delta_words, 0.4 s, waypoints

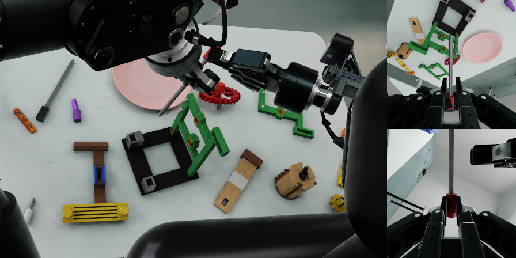R 187 534 433, -89 18 41, -32 -90 -29, 15. L 129 528 380, 34 89 31, -78 8 62, 17. Camera 857, 23 85 47, 96 -27 0

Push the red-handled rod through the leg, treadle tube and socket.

R right 0 close 15 L left 5 up 15 near 4 tipaway 0 open 1
